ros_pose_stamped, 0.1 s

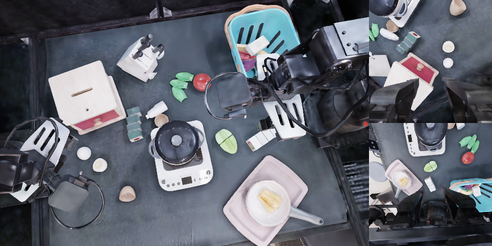R -15 -152 237, -6 13 -99, 100 0 -7, 40. L -12 249 199, 25 -14 -96, -67 69 -27, 38. Camera -124 20 702, 24 -5 -97, -17 -99 1
right_pose: {position: {x: -0.0149, y: -0.1517, z: 0.2366}, orientation: {x: -0.708, y: -0.702, z: -0.022, w: 0.068}}
right_gripper: {position: 0.0402}
left_pose: {position: {x: -0.0118, y: 0.2493, z: 0.1991}, orientation: {x: -0.377, y: 0.915, z: -0.113, w: 0.088}}
left_gripper: {position: 0.0380}

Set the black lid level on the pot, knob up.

right_pose: {position: {x: -0.0126, y: -0.1532, z: 0.2325}, orientation: {x: -0.712, y: -0.699, z: -0.015, w: 0.061}}
right_gripper: {position: 0.0414}
left_pose: {position: {x: -0.0116, y: 0.2492, z: 0.1992}, orientation: {x: -0.377, y: 0.915, z: -0.113, w: 0.088}}
left_gripper: {position: 0.0379}
